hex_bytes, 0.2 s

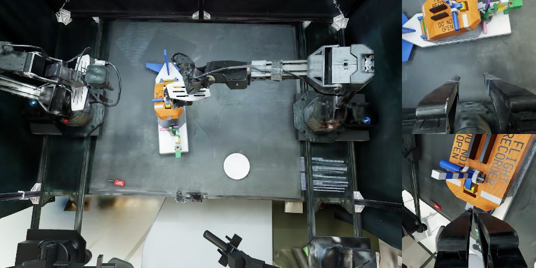R -88 796 241, -54 82 -16, 80 57 21, 0. L -276 706 249, 48 88 -1, -3 0 -100, 31. Camera 963, 0 98 18, 100 0 0

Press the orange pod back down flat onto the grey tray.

84A83A83B83780E7FDFE580080080080080080086C
